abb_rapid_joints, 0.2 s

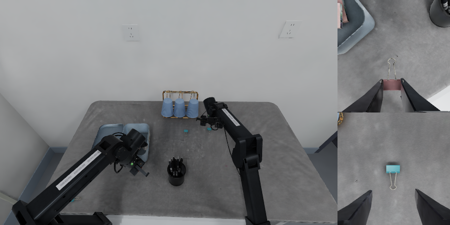R joints 14 135 127 -59 11 23, 541 -197 84, 38 -9 -92, -19 -98 2, 49. L joints -35 71 75 -77 -7 4, 216 178 198, 27 -6 -96, -59 -80 -11, 19. Camera -121 15 854, 71 4 -71, 3 -100 -2
T_ROB_R: MoveAbsJ [14.1,134.9,126.5,-58.6,10.8,23.4], vmax, fine, tool0;
T_ROB_R: g_MoveTo 48.7;
T_ROB_L: MoveAbsJ [-34.8,71.1,74.8,-76.8,-7.0,3.6], vmax, fine, tool0;
T_ROB_L: g_MoveTo 19.3;

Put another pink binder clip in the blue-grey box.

T_ROB_R: g_MoveTo 49.6;
T_ROB_L: MoveAbsJ [-20.0,80.9,86.3,-80.6,-3.4,22.5], vmax, fine, tool0;
T_ROB_L: g_MoveTo 0.0;
